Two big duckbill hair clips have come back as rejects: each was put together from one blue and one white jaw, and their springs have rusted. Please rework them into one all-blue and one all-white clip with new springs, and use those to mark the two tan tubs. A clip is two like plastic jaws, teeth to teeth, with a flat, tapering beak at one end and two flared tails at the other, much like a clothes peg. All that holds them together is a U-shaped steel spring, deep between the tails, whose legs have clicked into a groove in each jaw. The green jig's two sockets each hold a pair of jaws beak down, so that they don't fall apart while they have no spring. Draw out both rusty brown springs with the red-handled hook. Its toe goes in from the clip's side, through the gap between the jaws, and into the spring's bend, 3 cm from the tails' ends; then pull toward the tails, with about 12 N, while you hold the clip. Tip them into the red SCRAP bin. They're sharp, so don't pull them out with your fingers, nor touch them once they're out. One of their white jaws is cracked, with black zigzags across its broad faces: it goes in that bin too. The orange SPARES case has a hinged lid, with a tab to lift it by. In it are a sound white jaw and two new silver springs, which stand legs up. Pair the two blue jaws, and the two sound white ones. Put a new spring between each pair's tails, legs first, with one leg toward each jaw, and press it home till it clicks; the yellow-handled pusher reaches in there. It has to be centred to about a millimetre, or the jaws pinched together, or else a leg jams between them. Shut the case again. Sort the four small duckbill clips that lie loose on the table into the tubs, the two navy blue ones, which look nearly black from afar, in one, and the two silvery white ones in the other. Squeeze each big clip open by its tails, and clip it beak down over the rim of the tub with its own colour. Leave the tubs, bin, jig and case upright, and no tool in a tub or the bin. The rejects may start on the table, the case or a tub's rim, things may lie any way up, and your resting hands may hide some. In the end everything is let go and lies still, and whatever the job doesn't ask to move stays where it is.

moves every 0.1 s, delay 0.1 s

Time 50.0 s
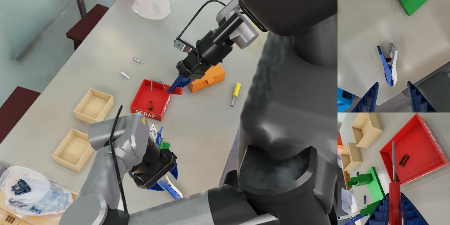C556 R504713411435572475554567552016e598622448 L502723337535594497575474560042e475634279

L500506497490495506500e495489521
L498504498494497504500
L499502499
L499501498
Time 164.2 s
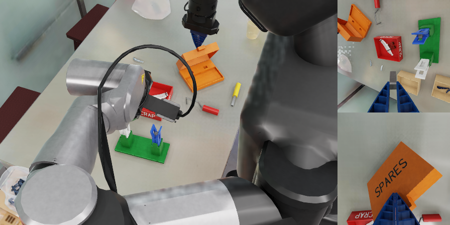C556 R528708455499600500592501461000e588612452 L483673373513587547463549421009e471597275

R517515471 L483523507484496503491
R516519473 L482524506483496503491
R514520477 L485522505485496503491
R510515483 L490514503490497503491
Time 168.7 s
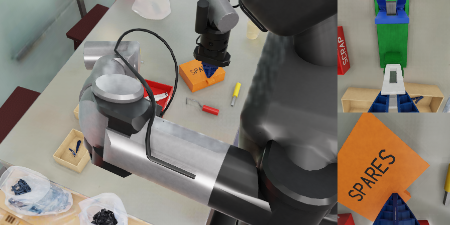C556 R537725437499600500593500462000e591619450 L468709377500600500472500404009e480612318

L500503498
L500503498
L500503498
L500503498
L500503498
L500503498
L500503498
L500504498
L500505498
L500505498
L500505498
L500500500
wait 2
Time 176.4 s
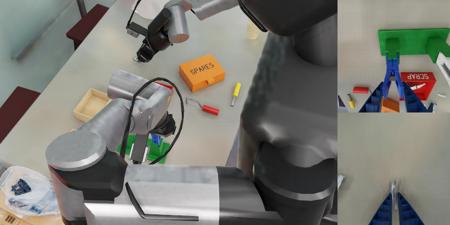C556 R473736468451584522540499592008e559638441 L493705370508596525404500529027e471612292

hold
hold
hold
hold
hold
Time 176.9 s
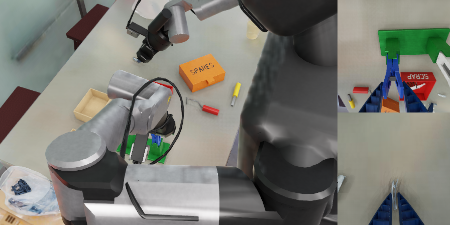C556 R473736468450584522540500592008e559637441 L493705370508596525404500529027e471612292

hold
R500492500
R500483500
R498480498 L500487500
R494481494500498500493 L500473500
R488487484500495501493 L498464502501499500486
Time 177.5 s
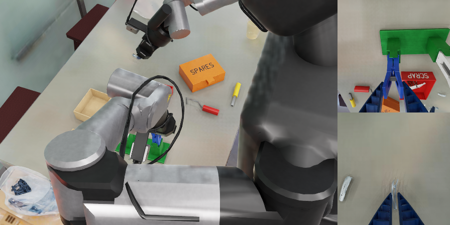C556 R472730466450584521539500592008e561635443 L493700370508597525404501528026e470609291

R483492477500494503493 L497463501501499500486
R489497482500496502493 L497477501501500501491
R488497480500496502493 L489488500501495501500
R484496475500494502493 L482492496500489500500
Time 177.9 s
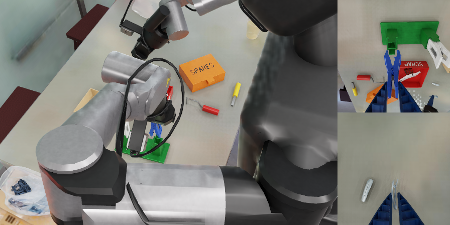C556 R468727460447583519533500594008e560634443 L492691370508596526404501526014e470603289

R480496467500492502493 L473490495500485500500
R480495469501492502493 L468490495500483501500
R481495468500493503493 L466491495500481501500e499502489
R481495469500493503493 L466492495500481501500e499504490
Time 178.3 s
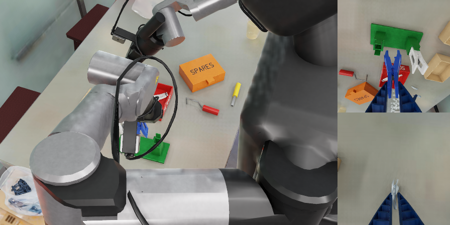C556 R460725448443581514523500597008e557636441 L481687367501596526400500504014e470601285

R480495469500493502493 L466496494500481500500
R480495469500492502493 L466498494500481500500
R481495469500492503493 L466499494500481500500
R481496471500493503493 L466500493500481500500
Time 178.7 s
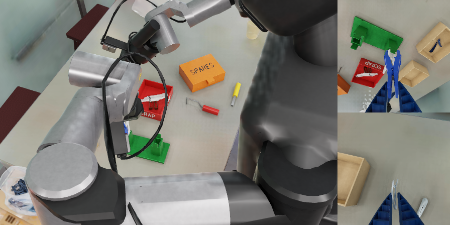C556 R452723434438578506512501599008e552637438 L465685365493596526404501473014e470602282

R481496470500493502493e484498492 L465501493500481500500
R481495470501493502493e483497491 L465501492500481500500
R480494471501492503493 L466502492499481500500
R480495470500492503493 L467502492499481500500
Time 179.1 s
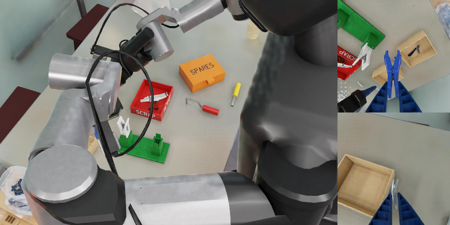C556 R444721422435576500501501600008e546637434 L451685362487596523415501447014e470603282

R481496471500493502493 L468506493500482500500
R481495470500493502493 L468509494500482501500e499513507
R483498473501494503493 L470515493499482500500e500517509
R485502476501495502493 L472518495500483499500
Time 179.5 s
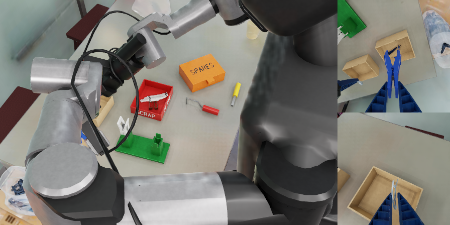C556 R436720411432573494491500600008e541638429 L438689360481597518432501427014e470606285

R491511484500496501493 L475519495500485500500
R494514492 L480518495499488500500
R498517497 L485516496499491500500
R500510497 L491509498500495500500
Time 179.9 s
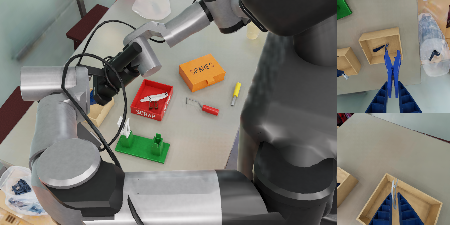C556 R433723406431572491487500599008e538640425 L430694358479597515445501416014e470610289

R501510499 L493507498500496500500
R500512500 L492508498500495500500
R501513500 L493509498500495500500
R501510500 L494507497499496500500
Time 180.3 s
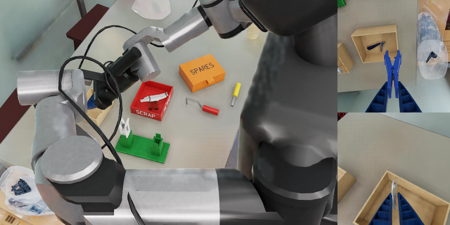C556 R433728406431572491487500599008e537642422 L427698358478597513452501412014e470612291

R501509500 L494506498
R501508500 L495505498500498500500
R502508500 L496506498500497500500
R501507500 L496506498500497500500
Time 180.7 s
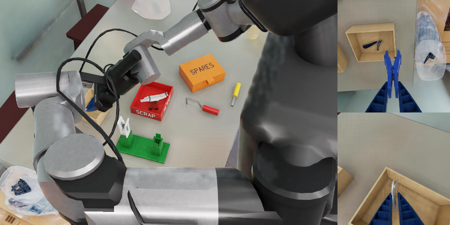C556 R433730406431572491487500599008e536643420 L425699357477597512455501411014e471613292

R501507499 L496505498500497500500
R501504500 L498503498
R501502500 L499502499
hold
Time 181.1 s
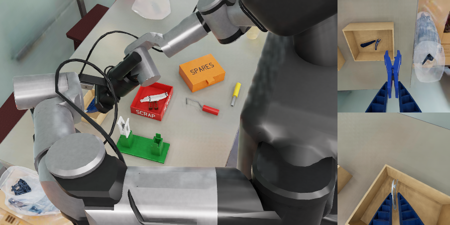C556 R433732406431572491487500599008e536644419 L424700357477597512458501409014e471614293

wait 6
R500500500500500500514
R500500500500500500514
R500500500500500500511
hold
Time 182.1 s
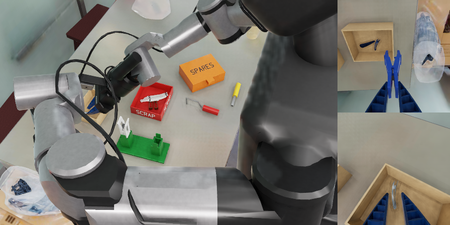C556 R434732406432572492487500599021e536644419 L423701357477597512458501409014e471614293

hold
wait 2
R500485500
R500470500
R498463501
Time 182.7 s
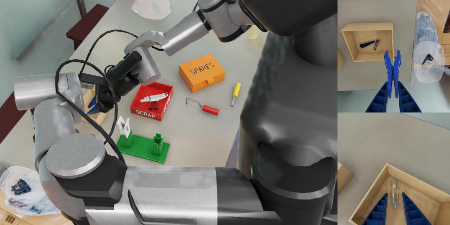C556 R434729406432573492488500599021e537643421 L423701357477597512458501409014e471614293

R501470506499502500500
R506477511499505498500
R513482519499510496507
R517483523498513495507
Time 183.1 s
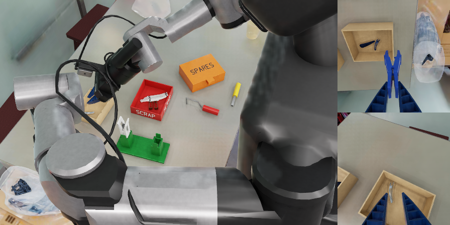C556 R437719409434575495494502600023e540638429 L423701357477597512458501409014e471614293

R520489527498515495500
R521492528499515495500
R522496527499516495500
R522497527499517496500
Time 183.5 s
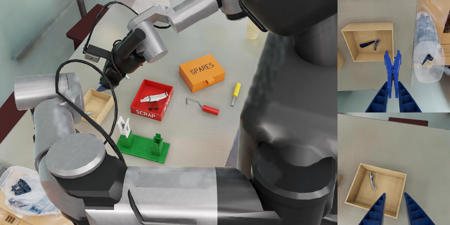C556 R445715420440580507516504599028e544635434 L423701357477597512458501409014e471614293

R522498527500517496500
R522498528500517496500e507494507
R521503527500517498500
R521508527501517498500
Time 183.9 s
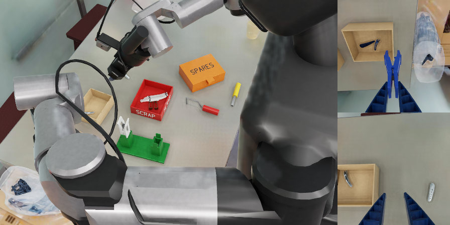C556 R455716432449583522544503590028e548635437 L423701357477597512458501409014e471615294

R518512520501514498500 L501515500
R511511514501510499500 L501527500499501500500
R508511510501507499500 L502531498
R507508509501506500500 L500523499
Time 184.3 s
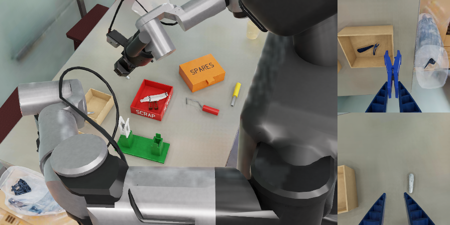C556 R461720438455584530557501582028e549636437 L424707357477597511457500410014e472618295

R504505506500504500500 L501515498
R504506506500504500500 L501506499500499499528
R504507507500505500500 L500501500500499499528
R505507506501505499500 L500500501500500499517
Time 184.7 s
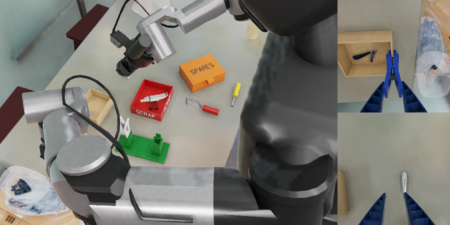C556 R464724441458584534563501577028e550638436 L423713356477597511457500410038e473621296

R504505506501504500500
R503504504500503500500
R503504504
R502503504500503500500
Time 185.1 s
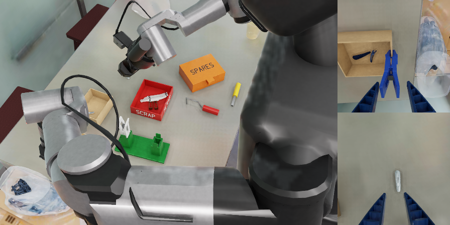C556 R465726443460584536567500574028e550639435 L423713356478597511457500410041e473621297

R502504504500503500500
R502503504501503500500
R501501502
hold
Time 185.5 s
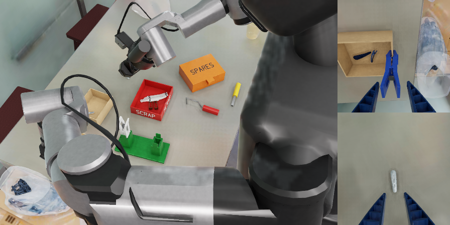C556 R466727444462584538570499572028e549640434 L424713357478597511457500410041e473621297

hold
hold
R495507504500499501500 L502493499
R492513507500498501500 L503487498
R494514508500498500500 L501485499
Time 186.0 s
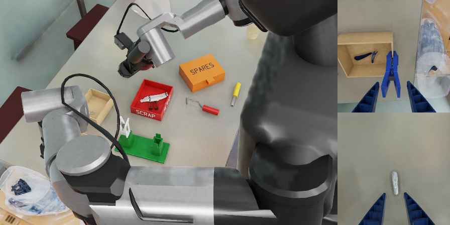C556 R464729446460584537568500573028e549641433 L425710356478597511457500410041e472620296

R495511506 L501489500
R496508505500499500500 L501491500
R495506503 L501492499
R496505503 L500493499
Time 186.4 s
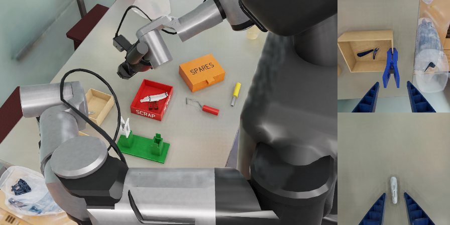C556 R463733448460584537567500574028e547643431 L425707356478597511457500410041e471618294

R496504502500499500500 L500495500
R497504503 L501495500
R496504502 L501494500
R496504502 L500494500
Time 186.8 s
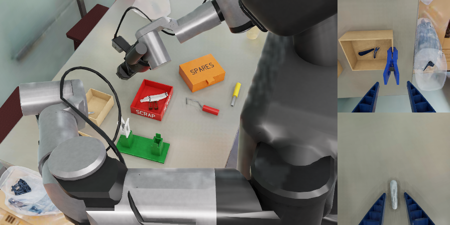C556 R462735449459584536567500575028e546643430 L426705356478597511457500410041e471617293

R497501501500499500473 L499496500
R499500501500499500473
R499499500500500500486
R500499501500500500493
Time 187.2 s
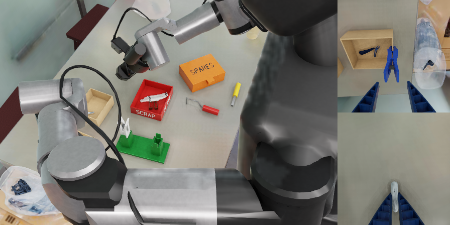C556 R461736449459584536566500575008e545644429 L426704356478597511457500410041e471616293

R500499501500500500493
R499499501500500500493
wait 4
R499491500
R500483500
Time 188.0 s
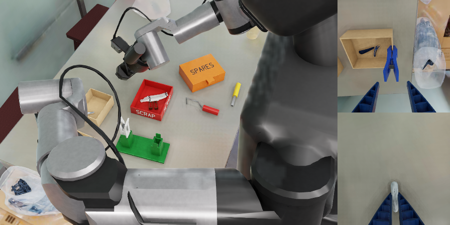C556 R461735449460584536566500575008e545643430 L425704356478597511457500410041e471616293

R497478498499501501493
R495479494497503502493
R488484484493507504493
R483488476489510505493
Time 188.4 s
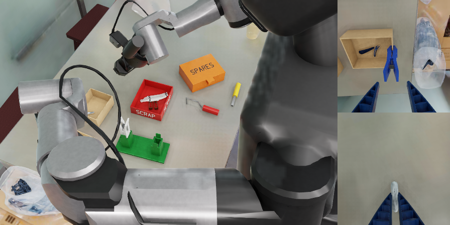C556 R460729447460585534569503573008e546641432 L425704356478597511457500410041e471616293

R479490471488511506493
R480490473488512506493
R481491472487512505493
R481490472487512505493
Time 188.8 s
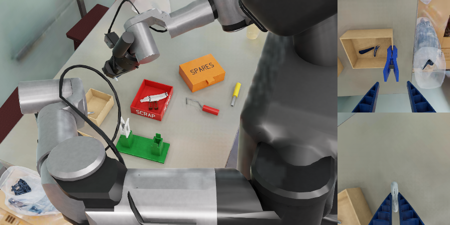C556 R452725435458587526579521558008e542641428 L425704356478597511457500410041e471616293

R480490472488513505493
R480490472488513505493
R480490472487512506493
R481490473487512506493
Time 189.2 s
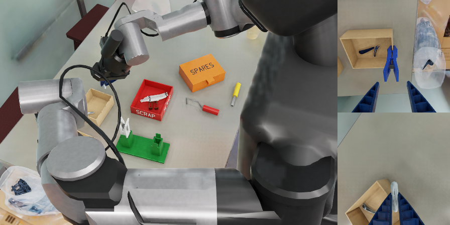C556 R443721422455588517586538535008e537642422 L425704356478597511457500410041e471616293

R483495475489510505493
R484499477491509504493
R490509486494506502493
R494515492497503502493
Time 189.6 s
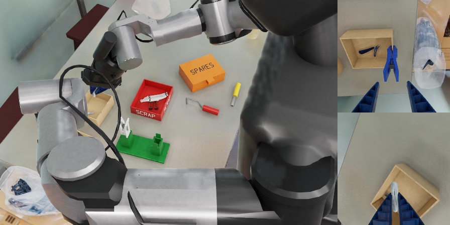C556 R438720414452587512587546519008e534643418 L425704356478597511457500410041e471616293

R498513498
R501513499
R501512501
R501512500
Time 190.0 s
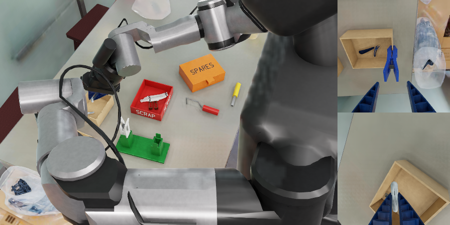C556 R437726413451586511587547516008e533645414 L425704356478597511457500410041e471616293

R501510501
R501508501
R501507501
R501507500
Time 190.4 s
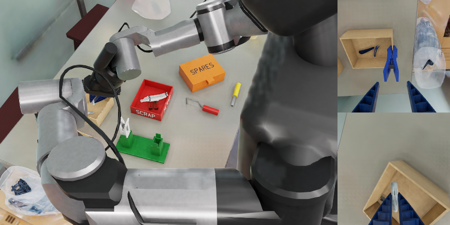C556 R437729413451586511587547516008e532646413 L425704356478597511457500410041e471616293

R501507500
R501506501
R501504501
R501502501
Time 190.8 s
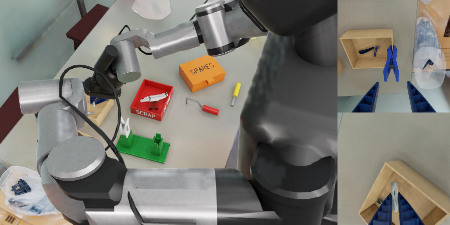C556 R437731413451586511587547516008e532646411 L425704356478597511457500410041e471616293

hold
hold
R501501500499500500514
R500501500499500500514
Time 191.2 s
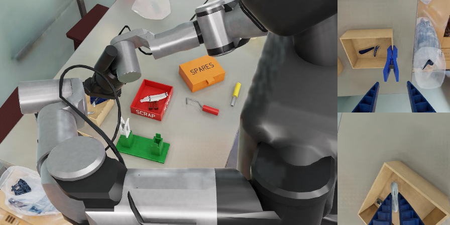C556 R437731412451587510587547516011e532646411 L425704356478597511457500410041e471616293

R500500501500501500511
hold
hold
hold
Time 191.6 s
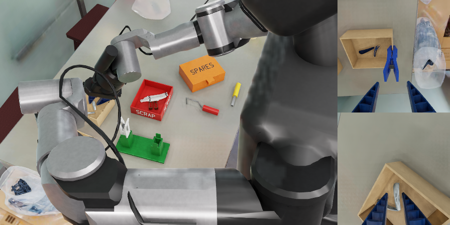C556 R437732413451587511587547515022e532646412 L425704356478597511457500410041e471616293

hold
R500480499
R500461500
R502464498497500499500
R506475493494502497500
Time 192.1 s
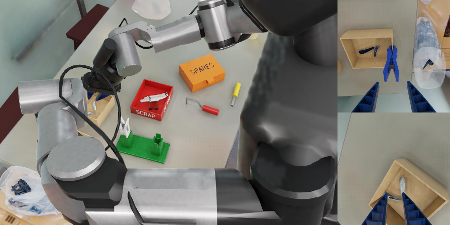C556 R438721411453588509588546515022e534644416 L425704356478597511457500410041e471616293

R513482487491503495525
R517483482488504494525
R519485481487505493513
R520486481487505493500
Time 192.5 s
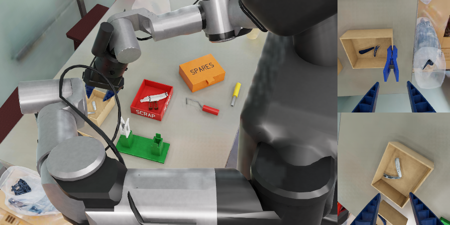C556 R445715404461592497592539503046e535642420 L425704356478597511457500410041e471616293

R519486481487505493500
R520486481487505492500
R520485481487505492500
R519485481487505493500
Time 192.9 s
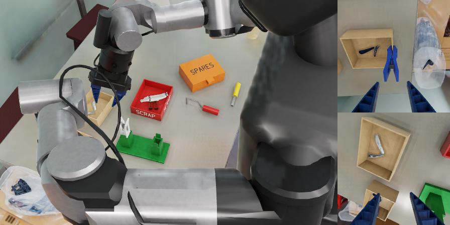C556 R453710396471594484595528491046e537642423 L426704356478597511457500410041e471616293

R519486481487505493500
R520486481487505492500
R519487483488504493500
R515489486490503495500
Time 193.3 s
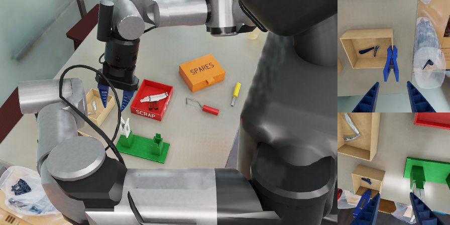C556 R461704387479592468597515480046e538642424 L426704356478597511457500410041e471616293

R512491489492503495500
R507495494495502497500
R505496495496502498500
R507495494496502498500
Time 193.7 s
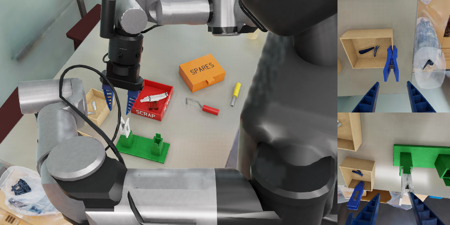C556 R466701383484590459597506476046e540643425 L426704356478597511457500410041e471616293

R506495495496501498500
R505496496497501498500
R504497497497502498500
R504497497497501499500
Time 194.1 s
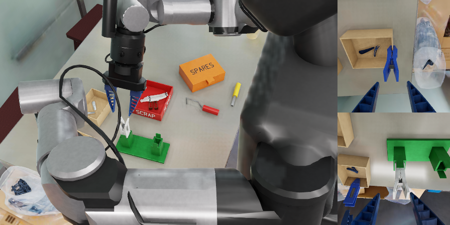C556 R468699380486588455596502474046e541644425 L426704356478597511457500410041e471616293

R504497498497501499500
R504497497497501499500
R503498498
hold
